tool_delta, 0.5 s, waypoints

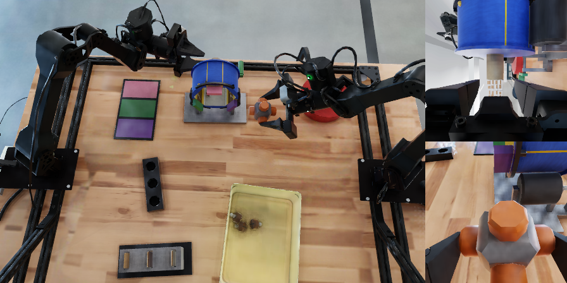R 137 792 404, -86 51 4, 4 0 100, 76. L -42 739 541, 93 0 -36, 0 100 0, 49. Camera 863, -1 93 37, 100 1 0

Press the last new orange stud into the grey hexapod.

R490516499500500499460 L500500500500500500501
